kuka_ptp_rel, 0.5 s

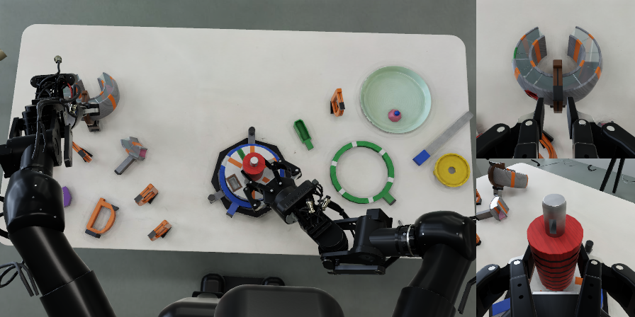R joints 67 -21 -24 101 -100 -22 -38, 381 6 152, 66 62 -43, 68 -73 -2, 52. L joints -90 32 61 -43 25 -32 -6, 505 431 146, 39 6 -92, 12 -99 -1, 27. Camera 140 29 1358, 21 1 -98, 5 -100 0

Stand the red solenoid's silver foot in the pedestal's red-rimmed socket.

R: PTP_REL {A1 -1.50, A2 1.32, A3 -0.70, A4 -2.79, A5 -0.63, A6 -1.25, A7 0.91}
R: GRIP(11.8)
L: GRIP(26.2)
